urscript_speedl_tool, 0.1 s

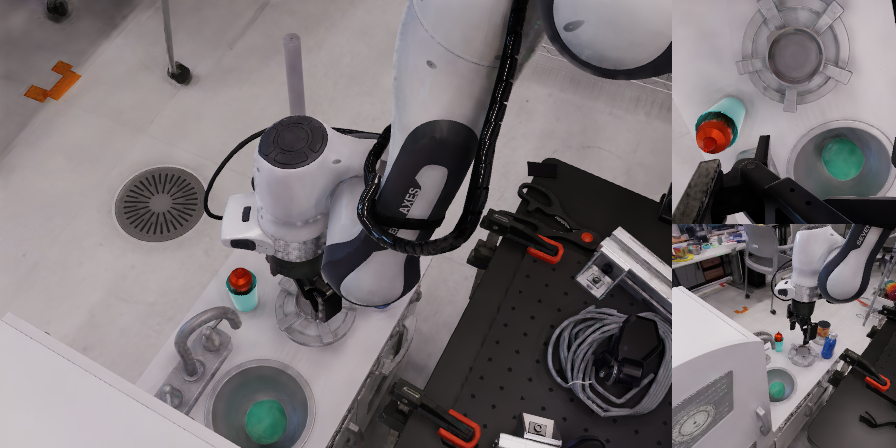R -53 904 454, -3 100 1, 65 3 -76, 85. Camera 1059, 0 85 53, 100 0 0

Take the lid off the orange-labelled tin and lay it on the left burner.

speedl(in_tool([-0.003, -0.001, 0.000, 0.00, 0.00, 0.00]), a=5)
rq_move(7)
